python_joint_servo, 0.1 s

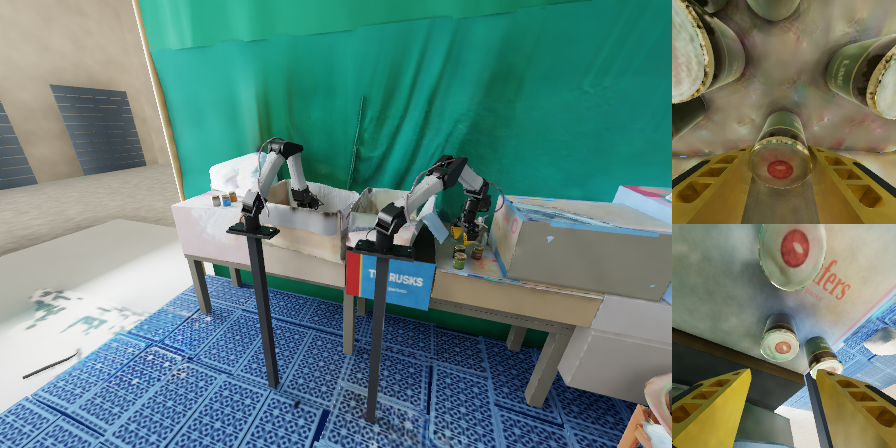R joints -41 153 123 -67 -1 19, 356 -576 261, -8 11 -99, -87 -50 2, 64. L joints -17 131 53 -8 -1 -17, 307 185 183, 8 0 -100, 0 -100 0, 49. Camera -818 -370 767, 88 30 -38, 32 -95 0
right.servo_j([-0.715, 2.671, 2.147, -1.177, -0.022, 0.332])
right.gripper.move(0.064)
left.servo_j([-0.298, 2.281, 0.921, -0.136, -0.017, -0.299])
left.gripper.move(0.049)

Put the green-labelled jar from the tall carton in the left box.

right.servo_j([-0.714, 2.669, 2.151, -1.175, -0.022, 0.333])
left.gripper.move(0.036)
